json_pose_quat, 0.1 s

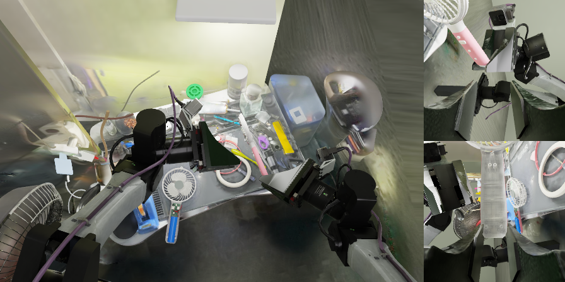R 285 -85 147, 58 78 -22, -5 -24 -97, 28. L 312 3 194, 22 -96 -17, -20 -22 96, 43. Camera 51 29 846, 43 3 -90, 5 -100 -1
{"right": {"position": [0.285, -0.085, 0.147], "rotation": [0.581, -0.754, 0.206, -0.226], "gripper": 0.028}, "left": {"position": [0.312, 0.003, 0.194], "rotation": [0.626, 0.765, -0.006, 0.151], "gripper": 0.043}}

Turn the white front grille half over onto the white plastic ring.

{"right": {"position": [0.286, -0.095, 0.125], "rotation": [0.471, -0.813, 0.067, -0.335], "gripper": 0.000}, "left": {"position": [0.307, 0.043, 0.182], "rotation": [0.477, 0.823, -0.140, 0.275]}}
